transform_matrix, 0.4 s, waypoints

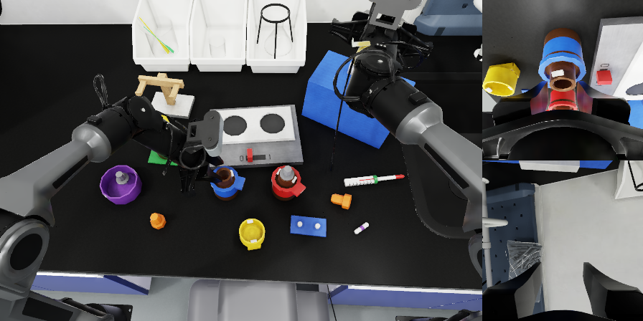R 505 -212 294, 92 -30 -27, 32 94 5, 51. L 298 96 98, 1 -54 -84, 100 1 0, 34. Camera -9 4 697, 48 6 -87, 4 -100 -4
right matrix: -0.238 0.324 0.916 0.505 0.131 0.945 -0.301 -0.212 -0.962 0.048 -0.267 0.294; gripper: 0.051
left matrix: -0.010 1.000 0.009 0.298 0.842 0.013 -0.539 0.096 -0.539 0.002 -0.842 0.098; gripper: 0.034

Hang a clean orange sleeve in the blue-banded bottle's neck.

right matrix: -0.363 -0.030 0.931 0.440 -0.448 0.882 -0.146 -0.129 -0.817 -0.470 -0.334 0.317; gripper: 0.050
left matrix: 0.000 0.999 0.036 0.300 0.839 0.020 -0.543 0.108 -0.544 0.030 -0.839 0.138; gripper: 0.035
